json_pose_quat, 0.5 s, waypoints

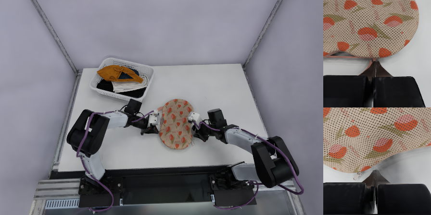R 238 -161 28, 33 62 -71, 87 -49 -2, 0. L 260 39 35, -12 -86 -49, -99 14 1, 0. Camera -163 19 953, 53 -1 -85, -3 -100 -1
{"right": {"position": [0.238, -0.161, 0.028], "rotation": [0.200, -0.801, -0.461, -0.324], "gripper": 0.000}, "left": {"position": [0.260, 0.039, 0.035], "rotation": [0.382, 0.570, -0.649, 0.327], "gripper": 0.000}}

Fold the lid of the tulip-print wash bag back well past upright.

{"right": {"position": [0.245, -0.152, 0.023], "rotation": [0.187, -0.808, -0.453, -0.326]}, "left": {"position": [0.261, 0.009, 0.032], "rotation": [0.374, 0.584, -0.643, 0.326]}}
